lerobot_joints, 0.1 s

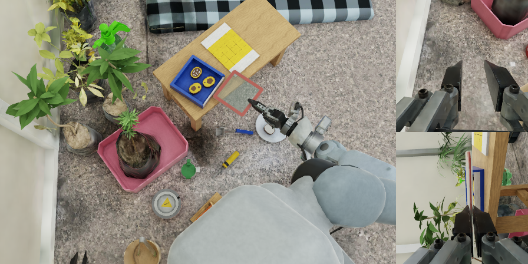R joints 61 -52 -145 97 119 -7 -46, 291 -366 281, 98 20 -7, -6 -2 -100, 4. L joints 48 10 55 -119 -56 -19 -6, 271 314 250, 58 -41 -71, -58 -82 0, 23. Camera 96 18 1436, 19 -16 -97, -65 -76 0
{"right_j1.pos": 61.2, "right_j2.pos": -51.5, "right_j3.pos": -145.0, "right_j4.pos": 96.9, "right_j5.pos": 119.4, "right_j6.pos": -7.0, "right_j7.pos": -46.0, "right_grip.pos": 4, "left_j1.pos": 47.6, "left_j2.pos": 10.2, "left_j3.pos": 54.7, "left_j4.pos": -119.2, "left_j5.pos": -56.2, "left_j6.pos": -18.7, "left_j7.pos": -6.0, "left_grip.pos": 23}

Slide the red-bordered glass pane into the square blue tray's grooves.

{"right_j1.pos": 61.2, "right_j2.pos": -52.0, "right_j3.pos": -146.1, "right_j4.pos": 97.6, "right_j5.pos": 118.1, "right_j6.pos": -6.4, "right_j7.pos": -46.1, "right_grip.pos": 0, "left_j1.pos": 47.6, "left_j2.pos": 10.2, "left_j3.pos": 54.7, "left_j4.pos": -119.2, "left_j5.pos": -56.2, "left_j6.pos": -18.7, "left_j7.pos": -6.0, "left_grip.pos": 23}
